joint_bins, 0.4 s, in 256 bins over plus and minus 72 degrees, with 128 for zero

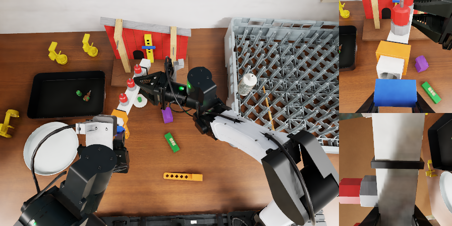R joints 31 105 59 40 -38 96, 380 104 230, 34 94 -8, -19 -2 -98, 24. L joints -38 42 50 -47 -24 -24, 226 150 259, 80 -14 -59, -11 -99 8, 31. Camera 70 27 792, 36 -1 -93, -4 -100 0

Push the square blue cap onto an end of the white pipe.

128 128 128 127 128 128 32 129 130 128 130 129 129 51
